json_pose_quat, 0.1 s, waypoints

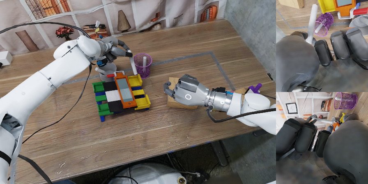R 469 -179 208, 87 -7 -49, -29 -88 -38, 34, tips -36 -147 228, -31 -187 228, -10 -145 131, 11 -149 125, 27 -153 115. L 655 -51 226, -16 -71 -68, 91 17 -39, 13, tips -24 153 231, -25 175 231, -4 146 139, 19 148 135, 33 153 123. Camera 48 86 875, 53 -15 -83, -27 -96 0
{"right": {"position": [0.469, -0.179, 0.208], "rotation": [0.092, -0.835, 0.226, -0.494], "gripper": 0.034, "thumb": [-0.036, -0.147, 0.228], "index": [-0.031, -0.187, 0.228], "middle": [-0.010, -0.145, 0.131], "ring": [0.011, -0.149, 0.125], "little": [0.027, -0.153, 0.115]}, "left": {"position": [0.655, -0.051, 0.226], "rotation": [0.154, 0.531, 0.748, -0.367], "gripper": 0.013, "thumb": [-0.024, 0.153, 0.231], "index": [-0.025, 0.175, 0.231], "middle": [-0.004, 0.146, 0.139], "ring": [0.019, 0.148, 0.135], "little": [0.033, 0.153, 0.123]}}

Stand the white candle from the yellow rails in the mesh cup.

{"right": {"position": [0.472, -0.179, 0.210], "rotation": [0.096, -0.832, 0.224, -0.498], "gripper": 0.036, "thumb": [-0.035, -0.148, 0.228], "index": [-0.031, -0.186, 0.228]}, "left": {"position": [0.694, -0.086, 0.245], "rotation": [0.227, 0.484, 0.798, -0.276], "gripper": 0.000}}
